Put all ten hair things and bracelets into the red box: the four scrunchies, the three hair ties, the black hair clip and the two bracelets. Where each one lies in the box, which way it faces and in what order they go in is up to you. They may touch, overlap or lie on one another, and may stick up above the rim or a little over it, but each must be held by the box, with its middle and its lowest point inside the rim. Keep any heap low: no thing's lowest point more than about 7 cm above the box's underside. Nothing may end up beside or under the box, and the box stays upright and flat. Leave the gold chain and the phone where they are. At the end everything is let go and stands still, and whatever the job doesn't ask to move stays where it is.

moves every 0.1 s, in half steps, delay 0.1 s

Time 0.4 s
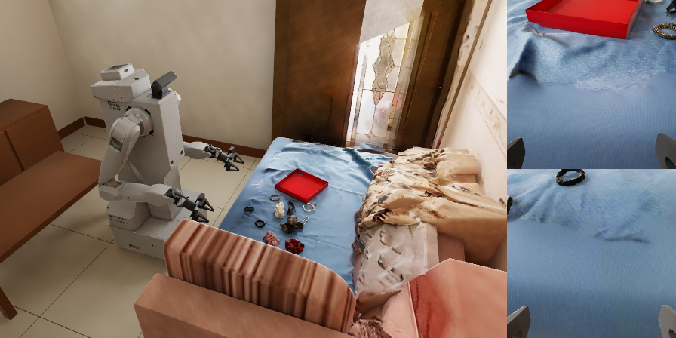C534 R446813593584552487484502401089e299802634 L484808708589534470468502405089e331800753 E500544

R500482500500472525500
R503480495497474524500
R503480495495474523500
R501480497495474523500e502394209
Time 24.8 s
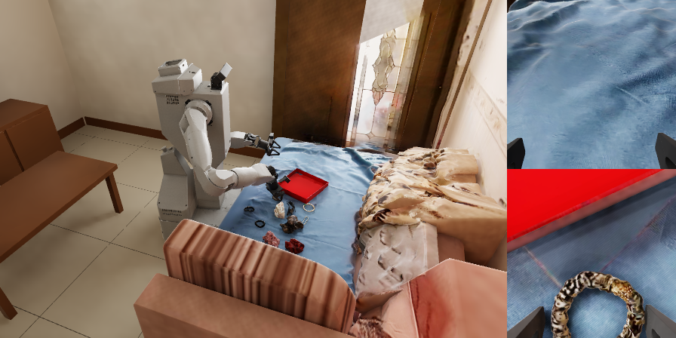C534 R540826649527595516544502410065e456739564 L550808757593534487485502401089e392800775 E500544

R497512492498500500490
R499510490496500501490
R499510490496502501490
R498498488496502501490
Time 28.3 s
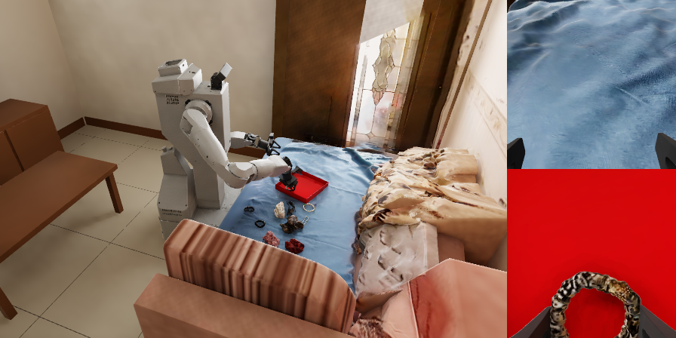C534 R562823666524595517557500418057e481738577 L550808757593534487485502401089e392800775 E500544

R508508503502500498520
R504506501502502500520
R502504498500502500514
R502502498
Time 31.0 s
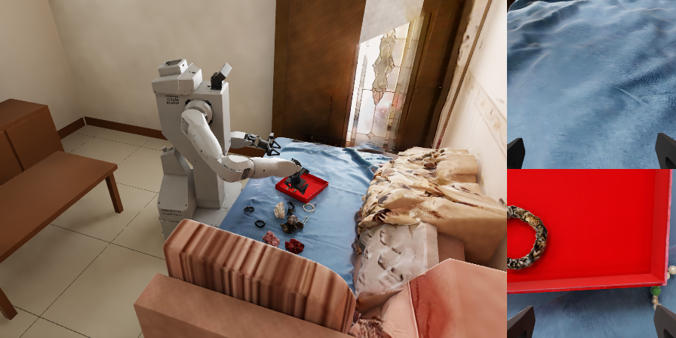C534 R571808640519595524575501434084e475724569 L550808757593534487485502401089e392800775 E500544

R537494430500486498500
R523514430498488502500
R516504455500494500500e492514499
R525492464499494496500e494522501
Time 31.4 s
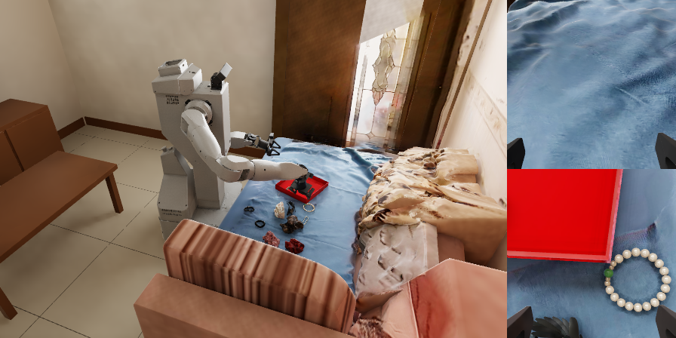C534 R575809628517595525580502440085e474724568 L550808757593534487485502401089e392800775 E500544

R526494468502494498500
R513518464500494502500
R510516470
R510510486e499526504
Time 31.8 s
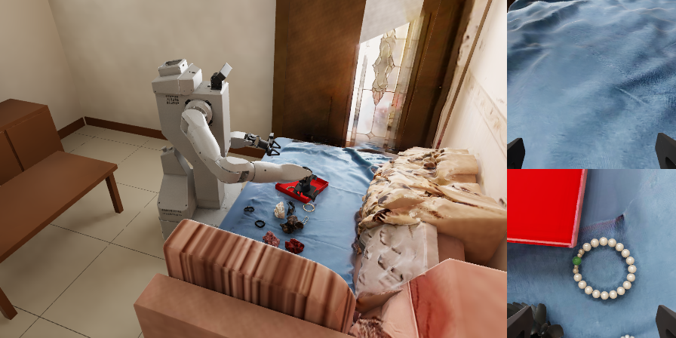C534 R579809621517595526582500443085e474726569 L550808757593534487485502401089e392800775 E500544

R511512494e499532508
R506522499
R495534497
R497528496
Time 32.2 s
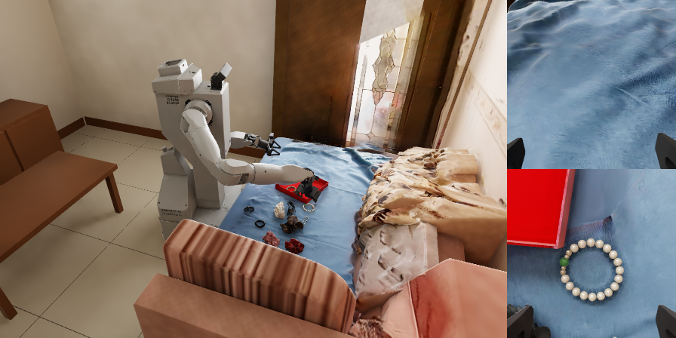C534 R581810621518595526583500444085e474729570 L550808757593534487485502401089e392800775 E500544

R508514497
R512512498
R508508501e503516506
R502504502e499514504
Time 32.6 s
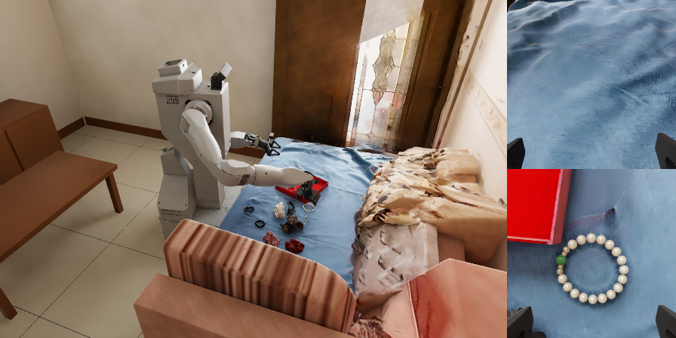C534 R583812621518595526583500444085e474730570 L550808757593534487485502401089e392800775 E500544

R498506500
R498506498
R498504500
hold
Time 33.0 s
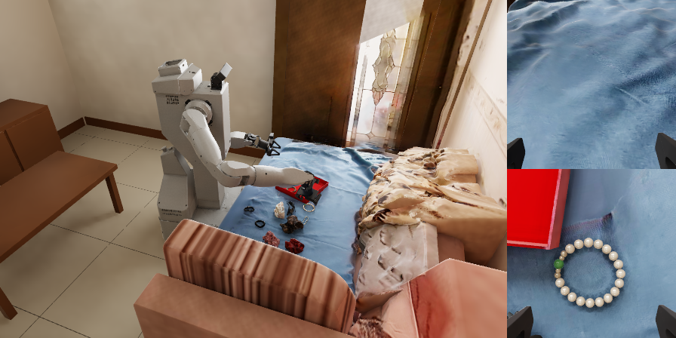C534 R583812621519595527583500444085e474732571 L550808757593534487485502401089e392800775 E500544

hold
R500518502
R501534508500506502500
R502548512500508502500
R500554516500510502500
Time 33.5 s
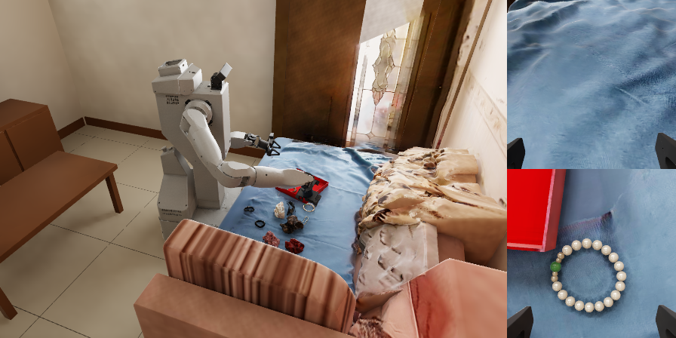C534 R583817622519595526581500442085e475734572 L550808757593534487485502401089e392800775 E500544

R502548514500508500500
R502538512502506500500
R503526510
R505518505
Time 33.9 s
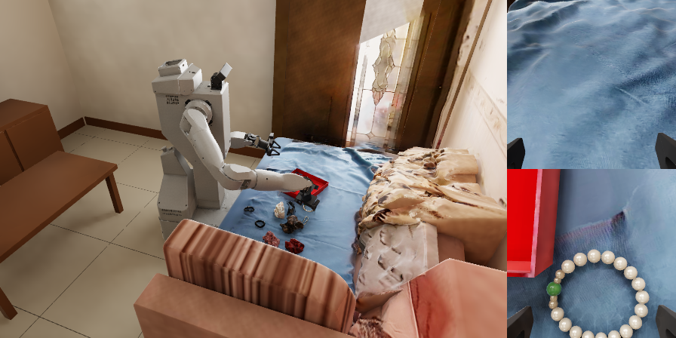C534 R583825624519595525579501438085e476738574 L550808757593534487485502401089e392800775 E500544

R505512503
R505508503
R505512503
R505512505
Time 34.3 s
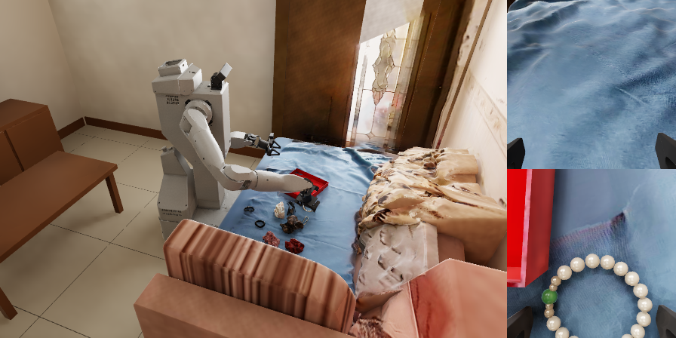C534 R584826624519595526578501438086e477739575 L550808757593534487485502401089e392800775 E500544

R505512505500500500495
R503514506500500500495
R501514508500500500490
R499514506498500500490
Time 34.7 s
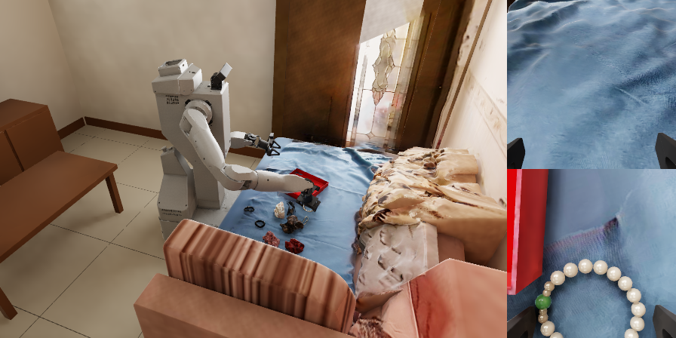C534 R585826624520595526578501437078e477740575 L550808757593534487485502401089e392800775 E500544

R497512505498500500490
R497512505500500500490
R496512503500500500490
R496512503500500500495
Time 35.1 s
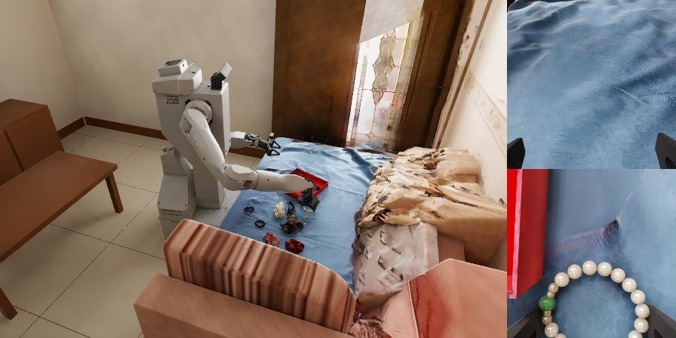C534 R585826625520595526578501437071e477740576 L550808757593534487485502401089e392800775 E500544

R496498503500498500495
R496486503498498500495
R498470500498500500505
R498460500
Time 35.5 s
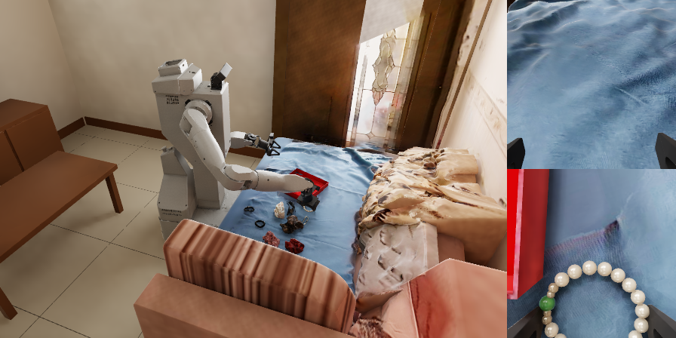C534 R584826625519595525578501438071e477739575 L550808757593534487485502401089e392800775 E500544

R500452502
R504448497
R506462497
R506480497
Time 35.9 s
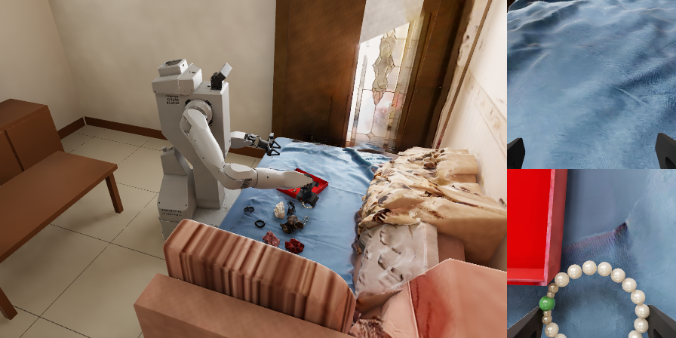C534 R583819626519595525578501438071e477737574 L550808757593534487485502401089e392800775 E500544

R503494495
R501496496
R502496498
R502496498
R502496498
R501496496
R501496496
R501496496
R501496496
R501498496
R500498498
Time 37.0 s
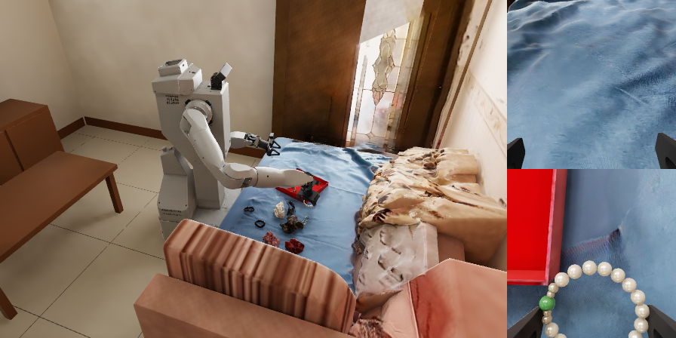C534 R584818626519595525578501438071e477736574 L550808757593534487485502401089e392800775 E500544

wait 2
R499488510
R499476520
R496476545
R497480563
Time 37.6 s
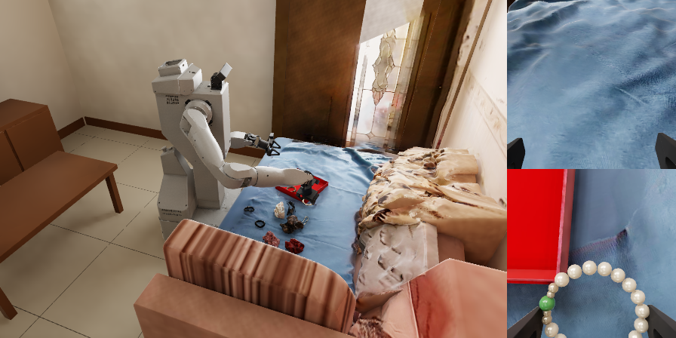C534 R583816629518595525578501437071e477736574 L550808757593534487485502401089e392800775 E500544

R494486576
R491492582
R490496586e525502519
R485504583e525500519
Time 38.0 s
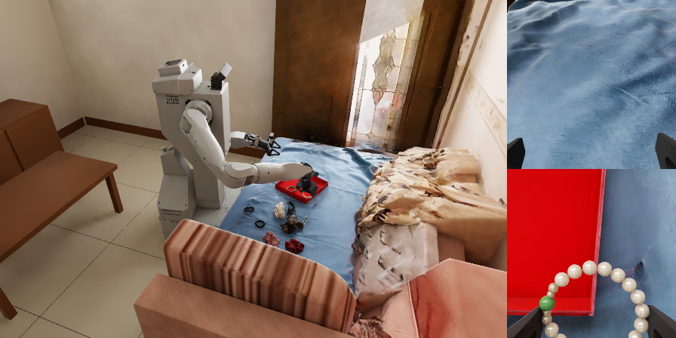C534 R583811642520595525577500436071e480737576 L550808757593534487485502401089e392800775 E500544

R487500579
R495492579
R497492583
R496496583
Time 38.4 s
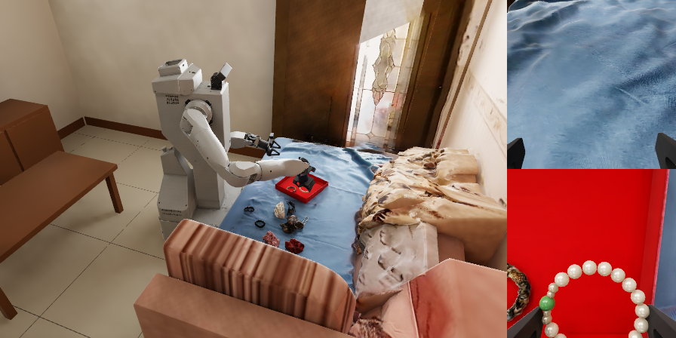C534 R580813656519595525577501436071e485737580 L550808757593534487485502401089e392800775 E500544

R497500581
R503502580
R504520574
R505534568
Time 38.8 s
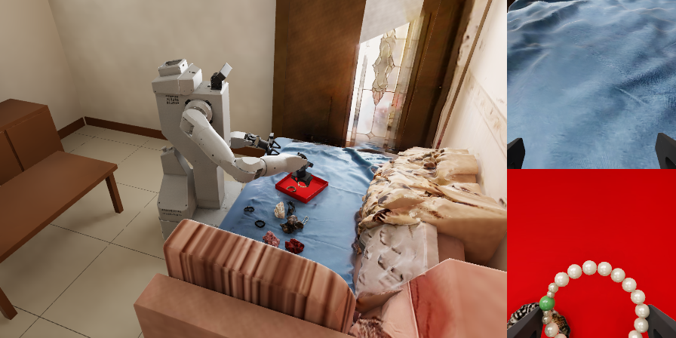C534 R580814670520595525578500437071e491736585 L550808757593534487485502401089e392800775 E500544

R503544550
R502552528
R500542516
R503528510
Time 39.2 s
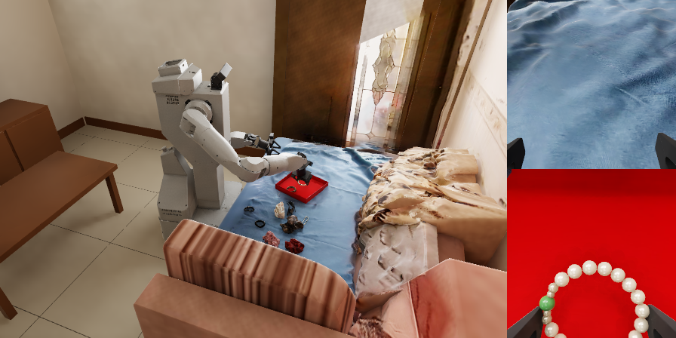C534 R581821677519595525578501438071e495739591 L550808757593534487485502401089e392800775 E500544

R503514508500498498520
R505508503500498498520
R501502506502498500514
R503500504
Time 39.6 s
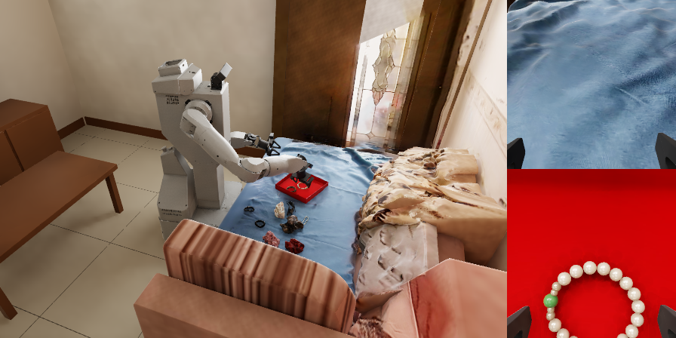C534 R581823677519595525578501438089e495740591 L550808757593534487485502401089e392800775 E500544

R500492500
R497484496
R493472493e498478486
R490462489e495472480
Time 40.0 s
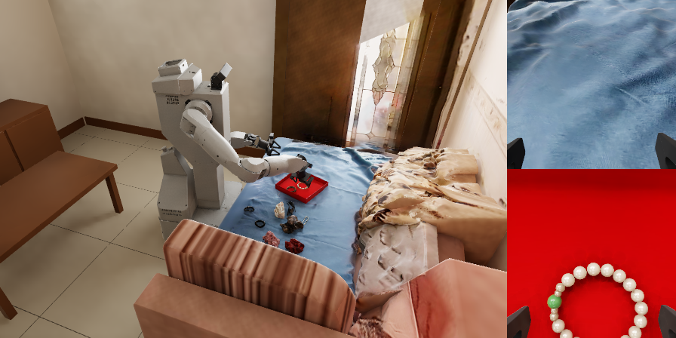C534 R580822677518595526579502438089e495739590 L550808757593534487485502401089e392800775 E500544

R489446479
R480446473
R483468480
R496488488
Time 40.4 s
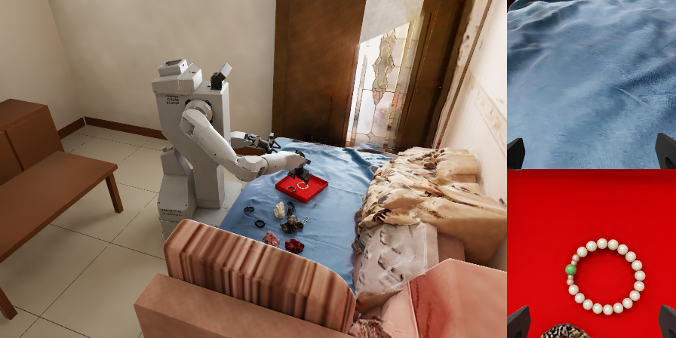C534 R576812674518595526579502439089e493735586 L550808757593534487485502401089e392800775 E500544

hold
hold
hold
hold
hold
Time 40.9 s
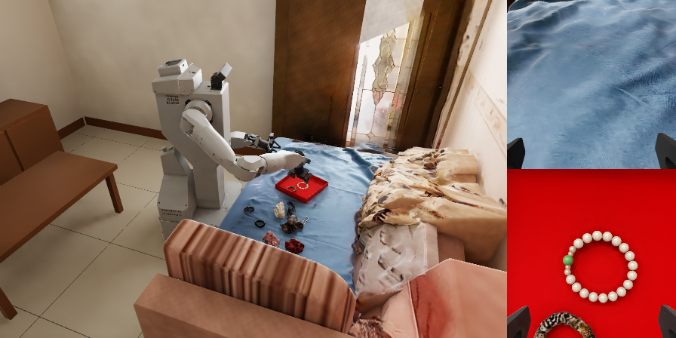C534 R577812673519595526579501438089e492734584 L550808757593534487485502401089e392800775 E500544

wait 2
R487492494500504500500
R476486485
R452486472500508500500
R445484455500514498500
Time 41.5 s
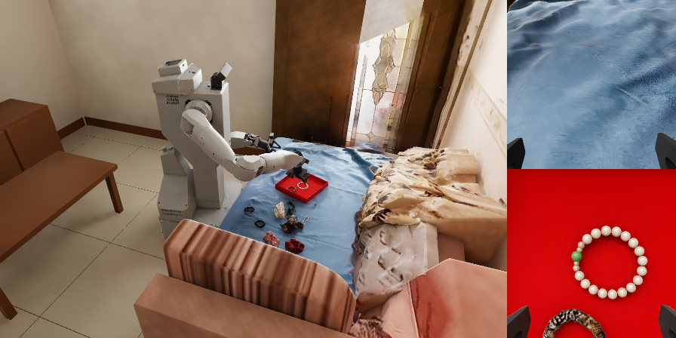C534 R572811673520595525577501436089e489732582 L550808757593534487485502401089e392800775 E500544

R438488448500518500500
R435496450500518502500
R433498455500518502500
R430500457500518502500
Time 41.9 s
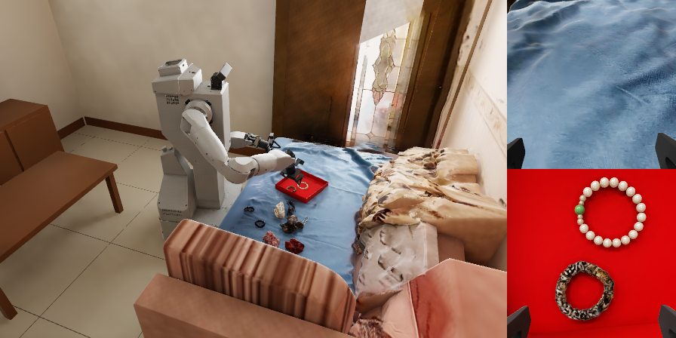C534 R562808664524595522569500427089e479730573 L550808758593534487485502401089e391800775 E500544

R425504456500518502495
R429502455500520502495
R431500455502522502495
R431500455502522502500
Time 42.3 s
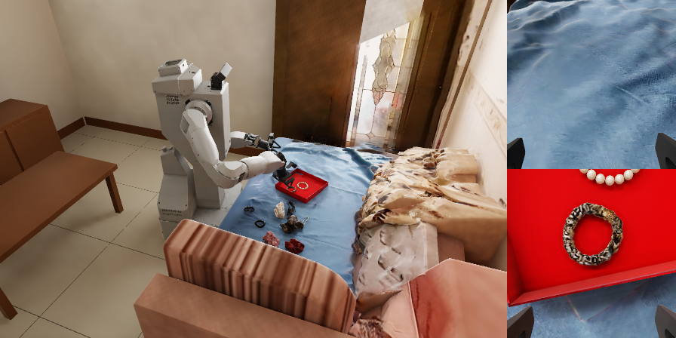C534 R549808656526595518558500419084e466731566 L550808758593534487485502401089e391800775 E500544

R429500455500522502500
R429500455500522502500
R432496457500520502500
R432496457500522500500
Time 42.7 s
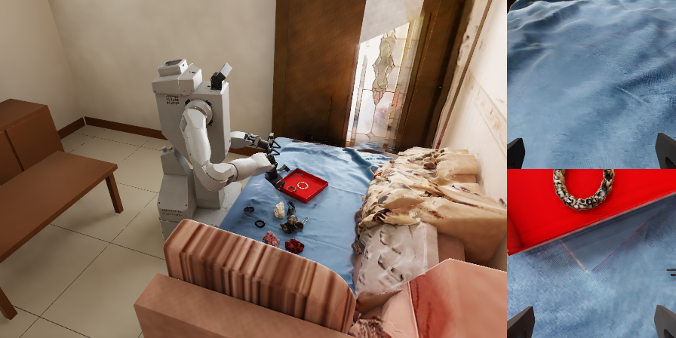C534 R536808649528595515546500411083e453729560 L550808758593534487485502401089e392800775 E500544

R433498455500522500495
R430500457502522502495
R431498455500522502500e417488481
R429498455500522502500e415486483
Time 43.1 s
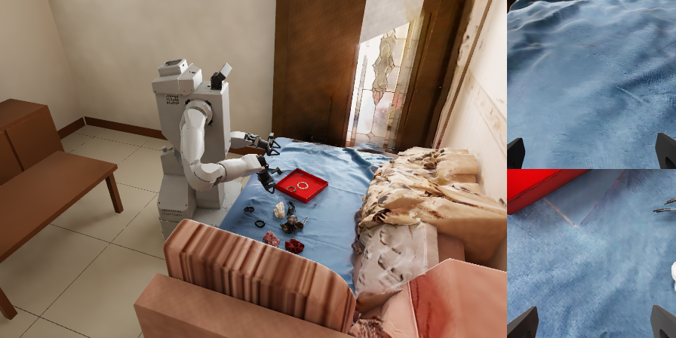C534 R525806641531595511533500405078e440725556 L550808758593534487485502401089e391800775 E500544

R423502456500522502500e413480486
R417506455501522504500
R423504454501522504500
R429498455500520502500
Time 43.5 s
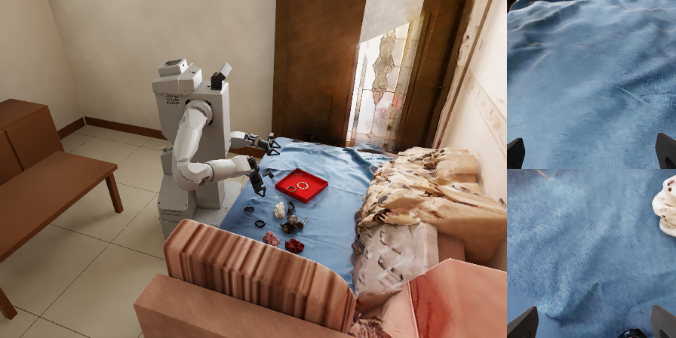C534 R512806634532595507519501402078e425721554 L550808758593534487485502401089e391800775 E500544

R431498455498518500495
R431500455498518500495
R454502470500512502500
R460504473500510502500
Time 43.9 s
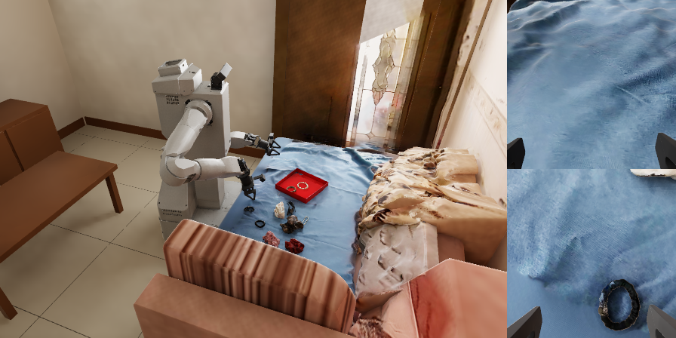C534 R500806626532595502507500400073e412715553 L550808758593534487485502401089e392800775 E500544

R464504475500508500500
R462506475500508500500
R467506478500506502500
R482512486
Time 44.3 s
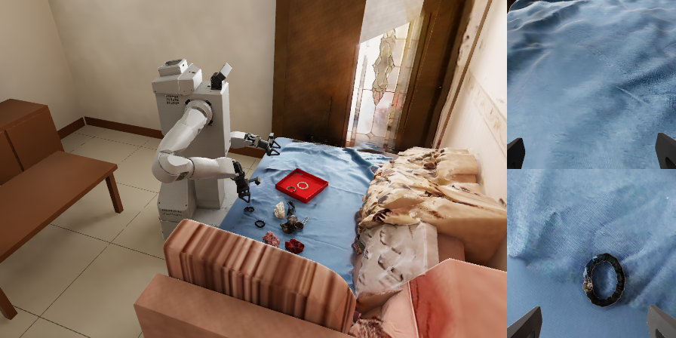C534 R494807622532595501503500400073e406711554 L550808758593534487485502401089e392800775 E500544

R491516491
R491520495
R493518495
R495516493500502500500
